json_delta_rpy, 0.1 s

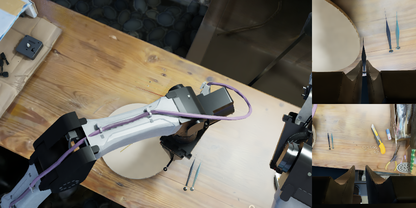R 280 -268 322, 48 1 -88, 1 -100 -1, 17. L 279 -67 67, 2 -3 -100, -26 -97 3, 5. Camera 20 -113 1111, 33 12 -94, 35 -94 0

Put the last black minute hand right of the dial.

{"right": {"grip": 0.18}, "left": {"position": {"x": -1.4, "y": -5.5, "z": -1.1}, "rotation": {"roll": 0.5, "pitch": 0.4, "yaw": 2.8}, "grip": 0.00}}
